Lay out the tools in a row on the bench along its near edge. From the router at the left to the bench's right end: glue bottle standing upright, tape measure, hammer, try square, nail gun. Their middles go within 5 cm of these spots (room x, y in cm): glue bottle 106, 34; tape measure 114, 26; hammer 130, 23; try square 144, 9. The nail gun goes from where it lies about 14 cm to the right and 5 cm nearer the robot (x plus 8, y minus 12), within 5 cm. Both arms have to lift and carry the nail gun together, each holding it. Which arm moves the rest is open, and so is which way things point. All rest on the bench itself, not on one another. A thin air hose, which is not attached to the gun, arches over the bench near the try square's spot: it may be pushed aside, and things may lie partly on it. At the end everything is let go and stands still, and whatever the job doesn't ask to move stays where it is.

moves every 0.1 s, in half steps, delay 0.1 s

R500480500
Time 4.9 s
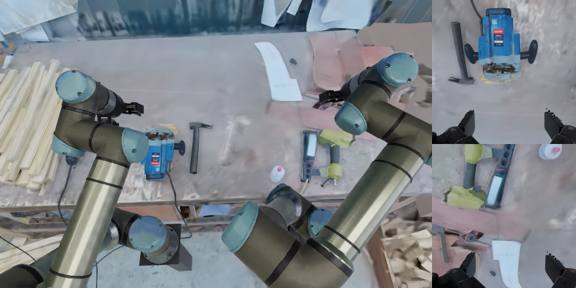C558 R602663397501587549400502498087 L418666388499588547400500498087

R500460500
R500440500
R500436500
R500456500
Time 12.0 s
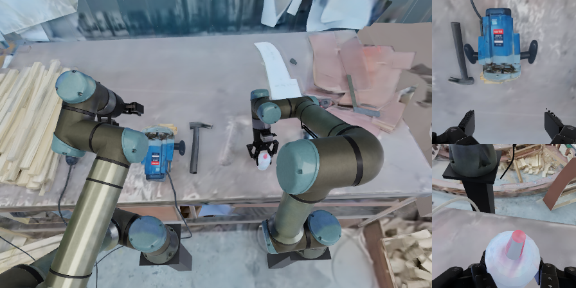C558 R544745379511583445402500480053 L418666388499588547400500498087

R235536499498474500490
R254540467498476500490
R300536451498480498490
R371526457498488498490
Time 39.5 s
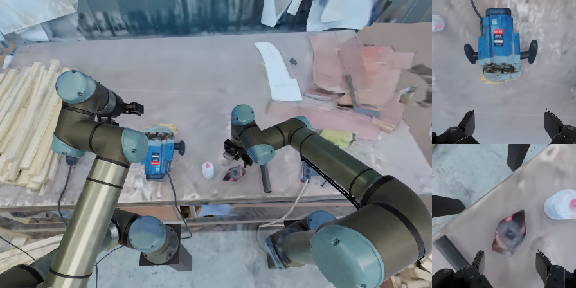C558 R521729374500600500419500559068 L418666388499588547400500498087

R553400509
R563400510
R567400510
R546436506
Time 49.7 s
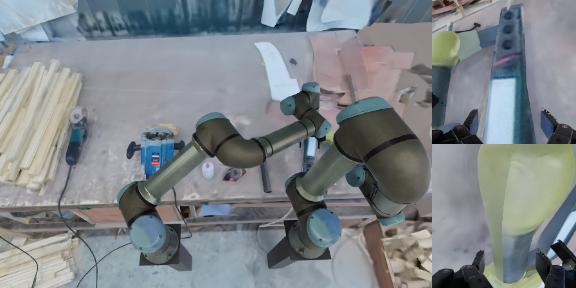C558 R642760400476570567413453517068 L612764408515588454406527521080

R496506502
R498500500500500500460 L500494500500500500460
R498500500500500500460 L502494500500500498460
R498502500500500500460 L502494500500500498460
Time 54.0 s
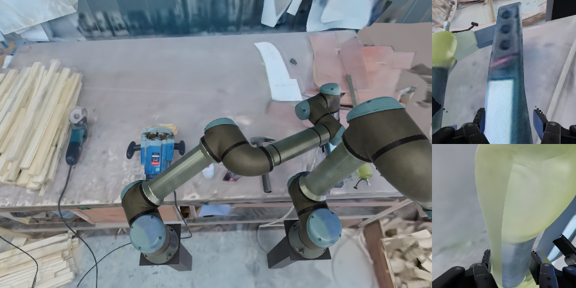C558 R663750397462569561412453498050 L632752397524588458404527501064

R525522494498492500490 L527518488500494498490
R525522494498494500490 L527518488500494500490
R523520494500494500490 L525516488500494500490
R518522496 L521518490500494498490
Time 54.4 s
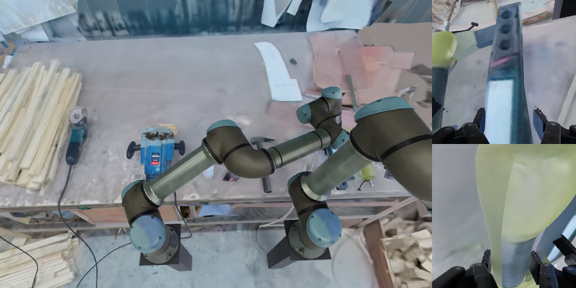C558 R667753396460570559412453495050 L636756395525588459404527498064

R516526495500494500490 L519522492
R516528497 L519526492500496498490
R512520497 L514516495
R506516499 L508512497
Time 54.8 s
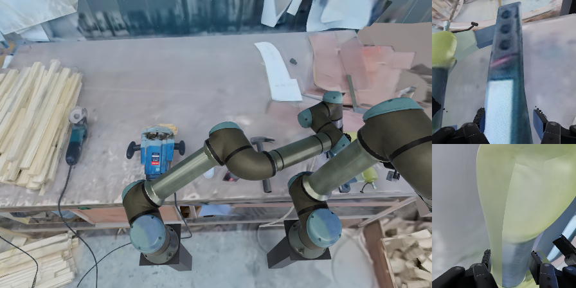C558 R670757395458570558412453493050 L639760394527588460404527495064

R502518498 L504514498
R502518500 L504514498
R500514500 L502510498
R500508500500498500517 L502504498500498500517
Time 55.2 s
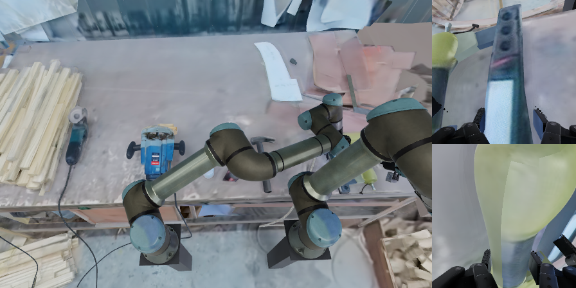C558 R670760395458570558412453492051 L640762394527588460404527495063

R498504498500498500517 L502502498500498500517
R498502498500498500517 L500500498500500500517
R500500500500500500514 L500498500500500500512
hold
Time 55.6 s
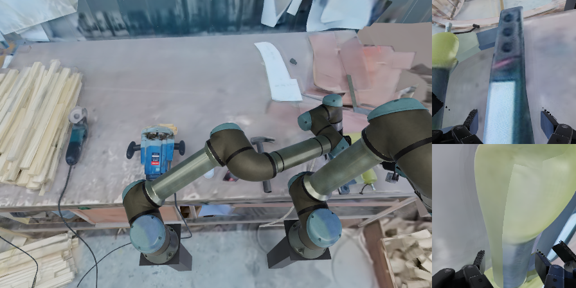C558 R670761395458569558412453492067 L640763394527588460404527494080

hold
hold
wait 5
R505480492 L493480509
R509460485 L488462517
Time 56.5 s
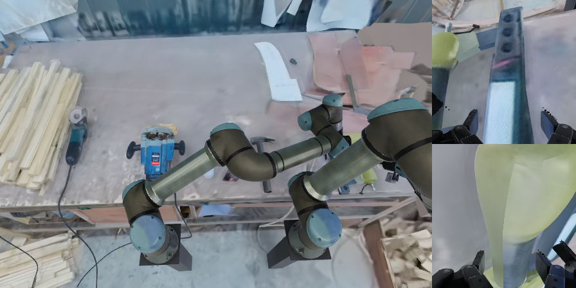C558 R670760395458569558412453492067 L640763394527588460404527494080

R516440479 L482446525
R516438477 L482446525
R518434477 L482444527
R516436477 L482444527
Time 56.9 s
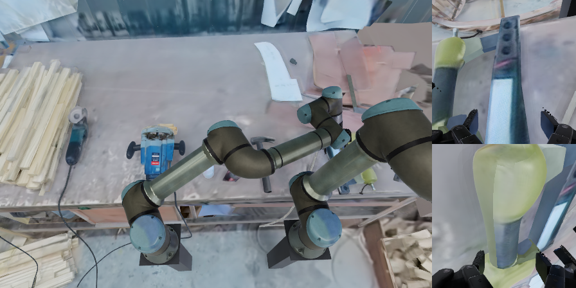C558 R673750392458569558412453492067 L637754398527588460404527494080

R511458485500500500470 L488462517
R505480492498500500470 L493480507
R500498498498500502471 L500494500
R500496500500500502486 L500496500
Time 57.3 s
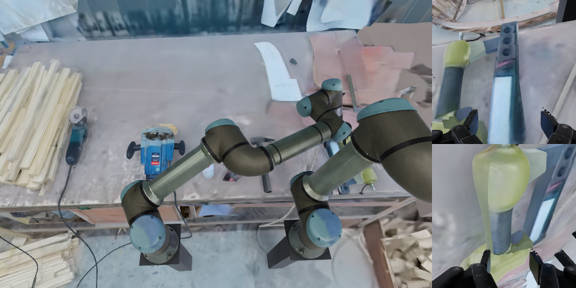C558 R675744389458570558412453492045 L635747400527588460404527494080

L500494500
L498496500
R500498500 L498498500
L500496500
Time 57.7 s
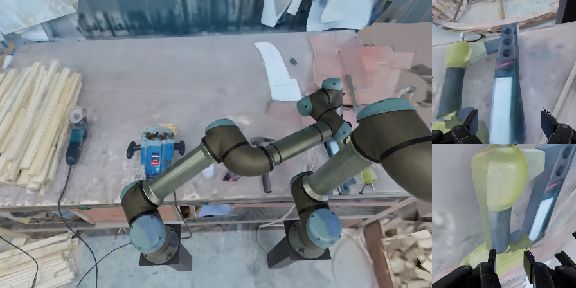C558 R674743389457569558412453491038 L635746400527588460404527494080

L500496500
R500498500 L500496500
R500496500 L498500500
L498498500
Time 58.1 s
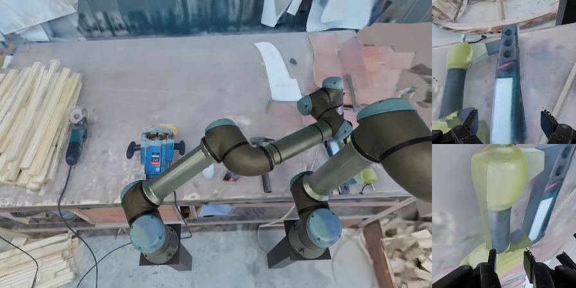C558 R674743389457569558412453492038 L636745400528588461404528494080

hold
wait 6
L474496520492494501500
L412484571473478508500
L335466626449456514500
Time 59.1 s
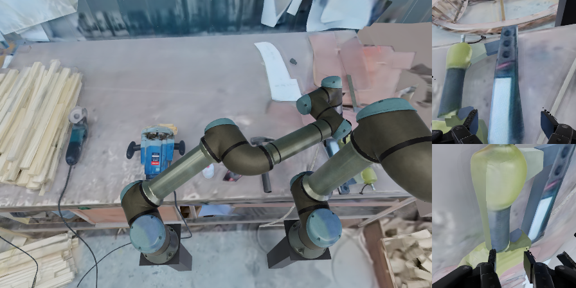C558 R674742389457569558412453492038 L632744403528586458404526491080

L288446656432440516500
L295438643433440512500
L353450600453456506500
L432476546478478502500
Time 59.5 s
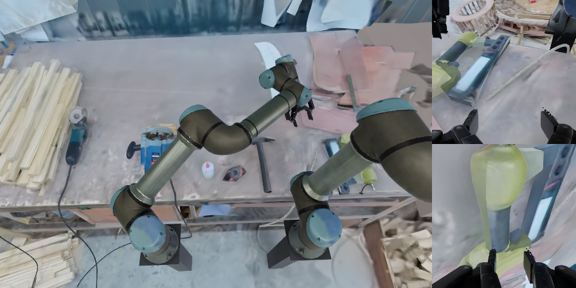C558 R674742389457569558412453492038 L598735428539569439412507453080

L483494511494494501500
hold
L500504500
L502508500
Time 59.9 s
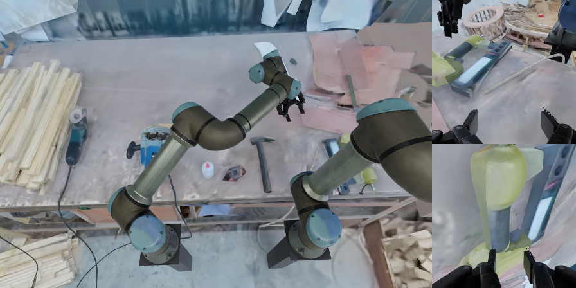C558 R674742389457569558412453492038 L592732431542565437415504447080

L502508500
L500506500
hold
hold
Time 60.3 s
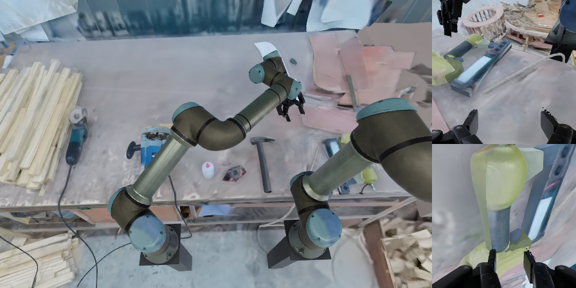C558 R674742389457569558412453492038 L592733431542565437415503447080

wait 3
R502500502496502502500
R506500505494504503500
R507502509490506505500
R511502513487506507500
R513504517483508511500
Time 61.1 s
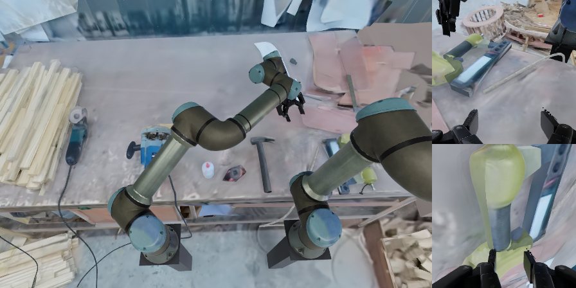C558 R676742390457571556413451496038 L592733431542566437415503447080

R516502519481510512500
R516504521477514514500
R518504526475516514500
R520504530473518514500
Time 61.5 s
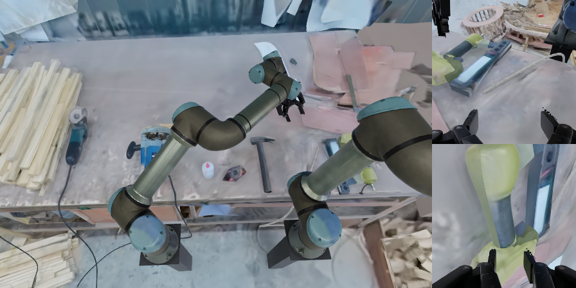C558 R679742394456574550417445509038 L592733431542565437415503447080

R521504534471518514500
R521504538469520511500
R520504542469522511500
R522504546467526511500
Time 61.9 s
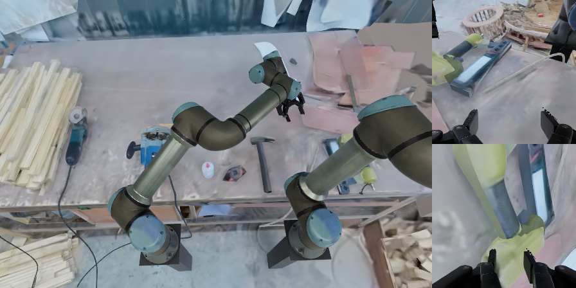C558 R683742400455579541424442530038 L592733431542565437415503447080

R524504550467528509500
R522504552465528509500
R519504556465530507500
R519504560465532505500
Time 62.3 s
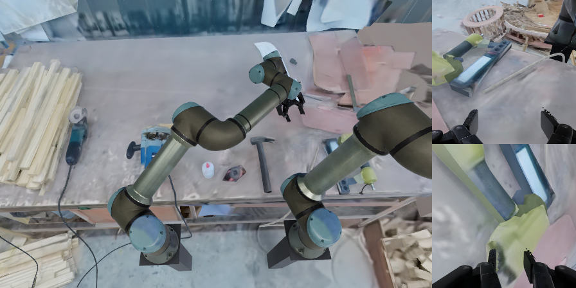C558 R687742410457585531435447554038 L592733431542565437415503447080

R517504562468534503500
R517504564468534501500
R512504565468534499500
R508504567470534497500
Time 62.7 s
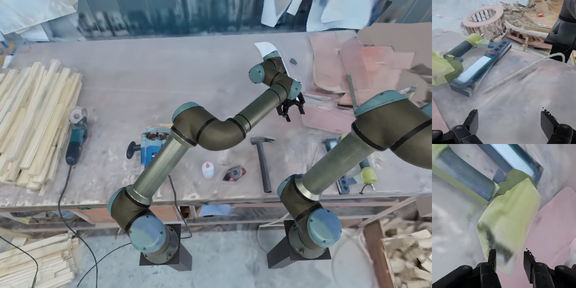C558 R691742421462590522450460577038 L592733431542565437415503447080

R506502569472534498500
R506502569474536496500
R504502569474536494500
R500504566479534492500
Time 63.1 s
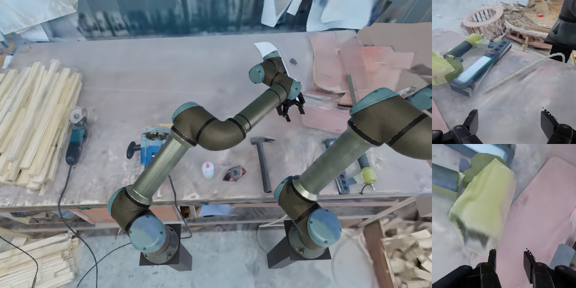C558 R692742433468594514468476592038 L592733431542565437415503447080

R498502564481532492500
R495504562483532492500
R495502560483532492500
R493504556487528493500
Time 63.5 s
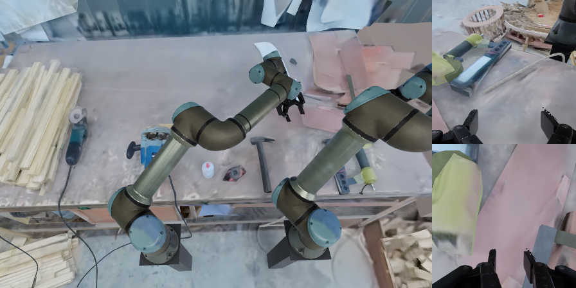C558 R692741445475597508488488599038 L592733431542565437415503447080

R492502549489526493500
R492504545491522493500
R492502541491520493500
R493504534492518495500
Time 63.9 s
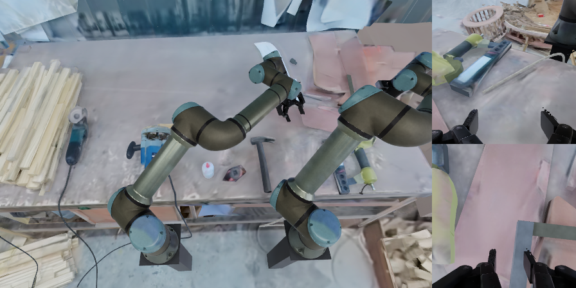C558 R691741454481598505504496600038 L592733431542565437415503447080

R492504527494514495500
R494504520496510498500
R495504512498506498500
R498504504
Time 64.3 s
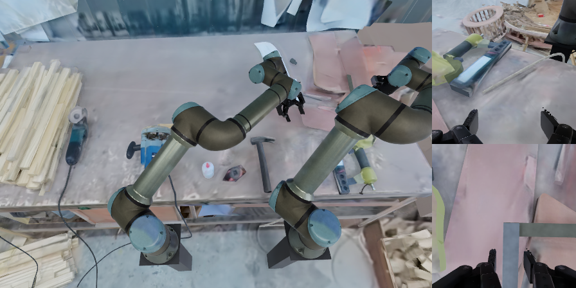C558 R690741459484599503512498599038 L592733431542565437415503447080

R498506502
hold
hold
hold
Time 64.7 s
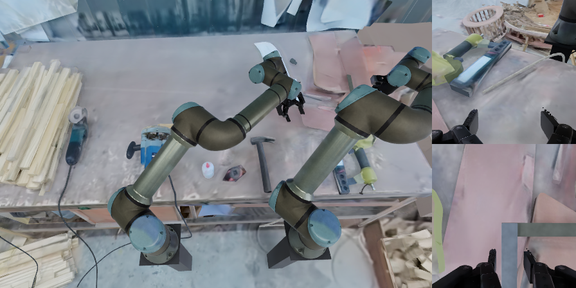C558 R690741459484599504513498599038 L592733431542565437415503447080

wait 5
R496512500
R494524499
R492532499
R494524501
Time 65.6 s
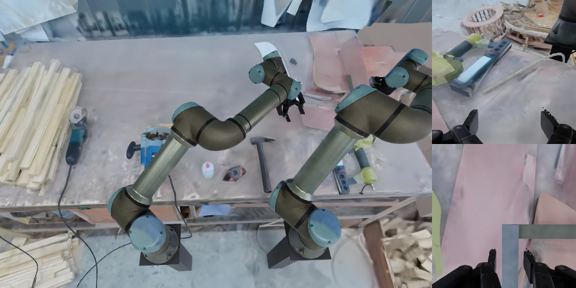C558 R689744459484599503513499599038 L592733431542565437415503447080

R494524501
R496526502
R496532500
R496524500
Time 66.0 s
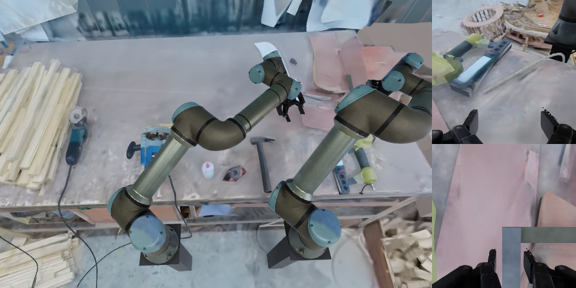C558 R688749460484599503513499599038 L592733431542565437415503447080

R496524500
R494526499
R496526498
R496514498
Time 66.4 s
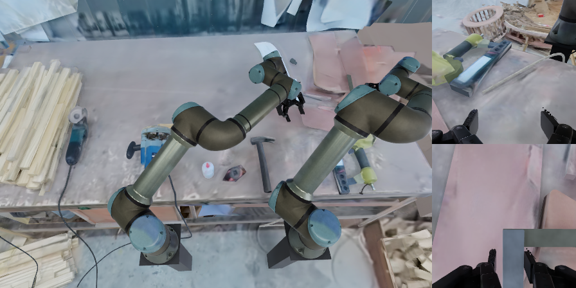C558 R687754459484599503513499599038 L592733431542565437415503447080

hold
R500500500500500500462
R502498500500500500462
R502498500500500500462
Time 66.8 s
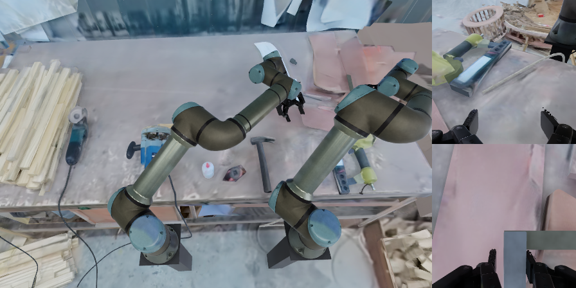C558 R687755459484599503513499599033 L592733431542565437415503447080

R502498500500500500472
R500500500500500500472
R500500500500500500472
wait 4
R500480498
R500460496
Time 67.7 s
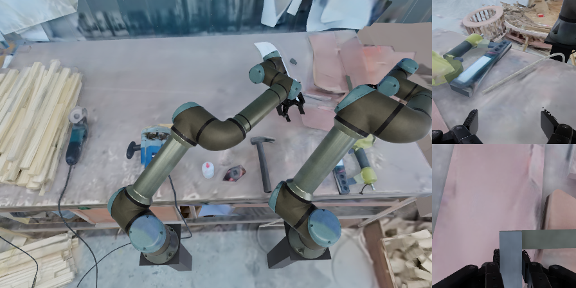C558 R687755459484599503513499599028 L592733431542565437415503447080

R501442494
R501438494
R499438494
R497438494
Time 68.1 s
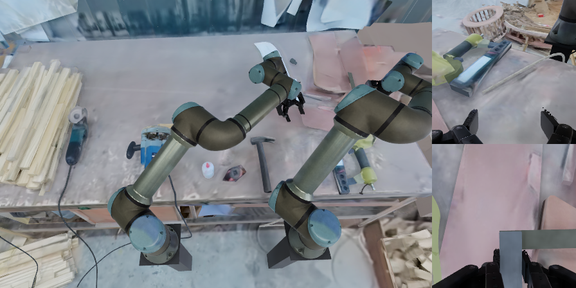C558 R686746458484599503513499599028 L592733431542565437415503447080

R498458496
R500478498
R502494500
R500494500
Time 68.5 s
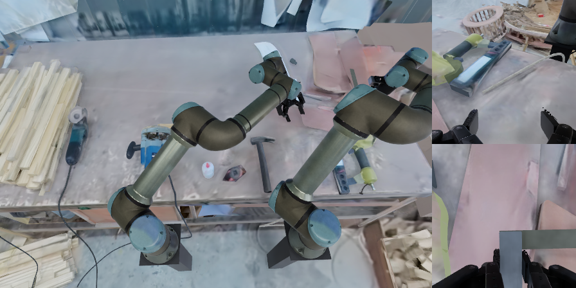C558 R686740457484599503513499599028 L592733431542565437415503447080

R500496500
hold
hold
hold
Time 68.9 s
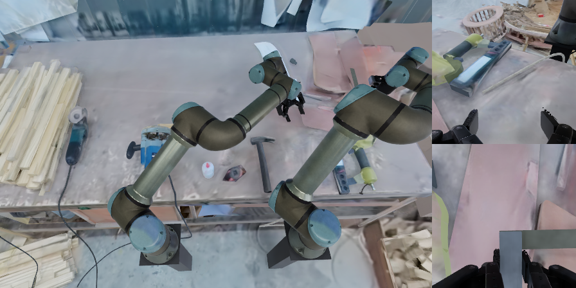C558 R686740457484599503513499599028 L592733431542565437415503447080

R494498499
R476492494500502498490
R451486488498506498490
R422478477496510498490
R398474467496514498490
R376470453496516496490
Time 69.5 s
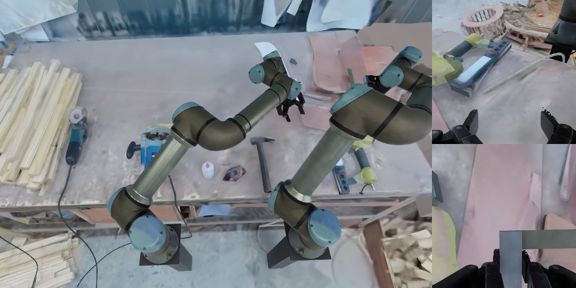C558 R676737454486599502517500598028 L592733431542565437415503447080

R361474440496520496490
R346478424494522495490
R337486408495524494490
R330492395495524494490
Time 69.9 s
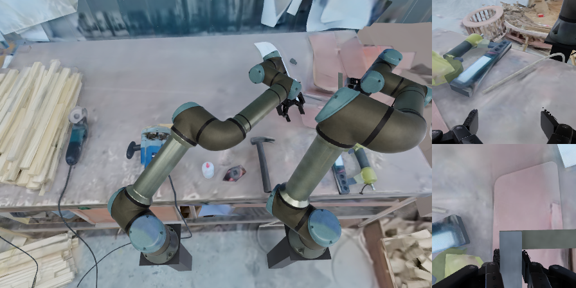C558 R651733442489599501530502595028 L592733431542565437415503447080

R330504379497524494490
R335516369497524494490
R342528358497524494490
R352538355497524494490
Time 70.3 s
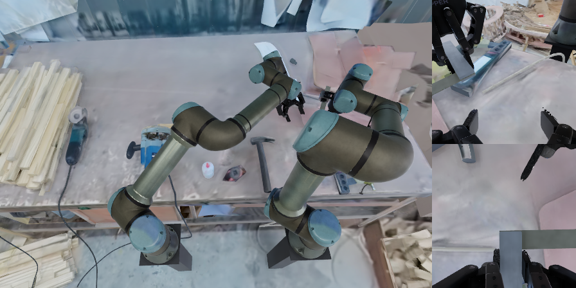C558 R620734420493600500544503590028 L592733431542565437415503447080

R364548354499524494490
R380556357501524494490
R395558364501522494490
R412558376501518494490
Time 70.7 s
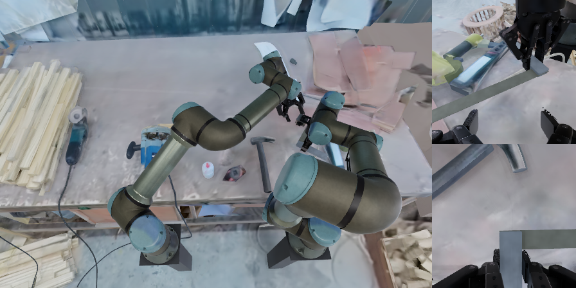C558 R595743393497600500558502582028 L592733431542565437415503447080

R429556393499516494490
R445550411500514496490
R460538434500510498490
R475524460
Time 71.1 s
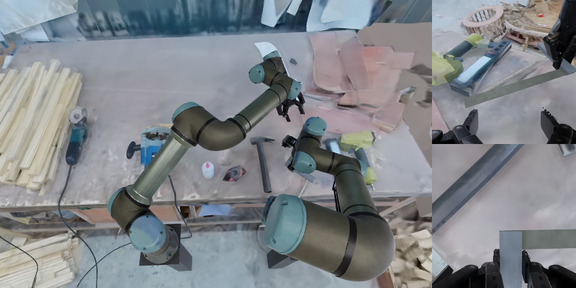C558 R583752374500600500566500576028 L592733431542565437415503447080

R489510483
R498504496
hold
hold
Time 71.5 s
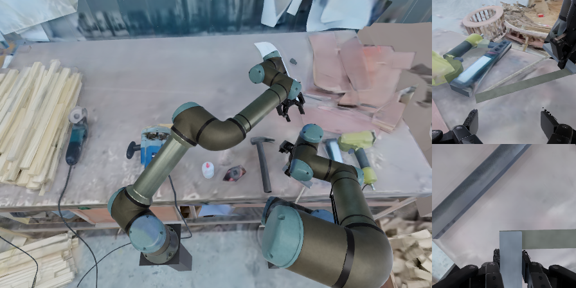C558 R581754371500600500566500575028 L592733431542565437415503447080

hold
R500514500
R500524500
R500534500
R500532500
R500534500
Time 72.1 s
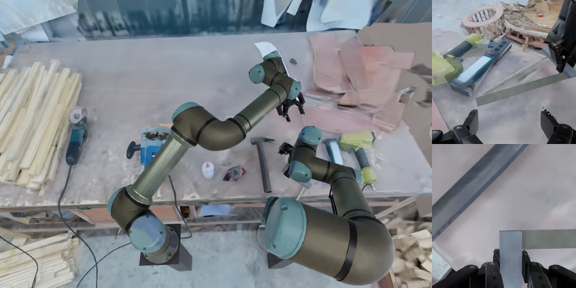C558 R581759371500600500566500575028 L592733431542565437415503447080

R500532498
R500534498
R498530498
R498522500
